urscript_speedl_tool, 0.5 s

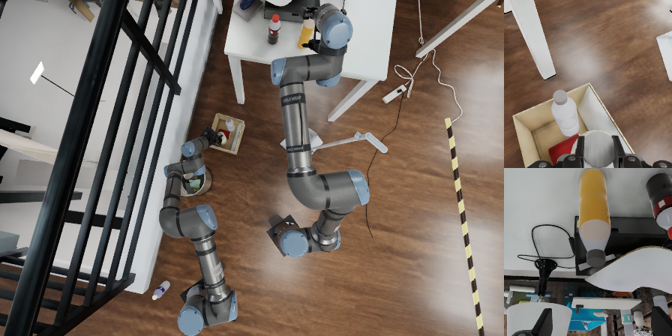R 248 789 658, 5 65 76, -100 0 7, 88. L -207 1475 363, 45 77 46, 71 0 -70, 28. Camera 1837, 0 99 10, 100 0 0

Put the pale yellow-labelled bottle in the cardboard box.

speedl(in_tool([0.000, 0.000, 0.000, 0.00, 0.00, 0.00]), a=5) # right
rq_move(0) # right
speedl(in_tool([-0.027, 0.002, 0.032, 0.00, 0.00, 0.00]), a=5) # left
rq_move(254) # left
